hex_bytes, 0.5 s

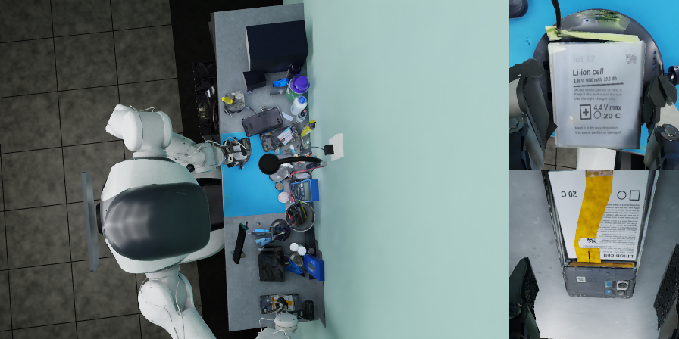R 132 1469 -455, 2 100 4, 6 4 -100, 89. L -52 1462 184, 47 86 19, 19 11 -98, 68. Camera 1510, 2 100 8, 100 -2 0

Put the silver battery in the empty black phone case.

80080080080080080041485C7D57A580180A7FF950
